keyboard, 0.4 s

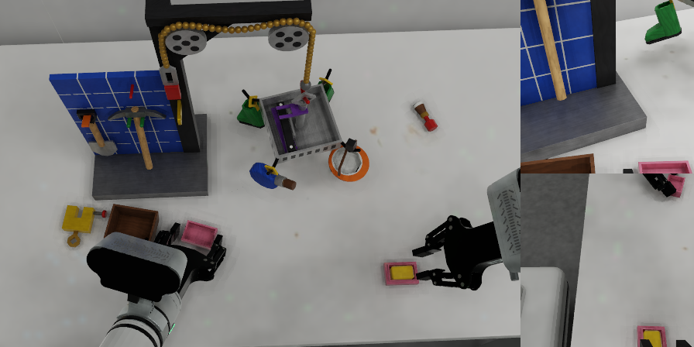R 212 732 190, -57 82 -2, -5 0 100, 24. L -90 774 235, 21 65 73, 96 0 -28, 55. Camera 794, 0 92 40, 100 0 0

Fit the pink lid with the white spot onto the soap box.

R> x1 L> d1 f4 w5 x1
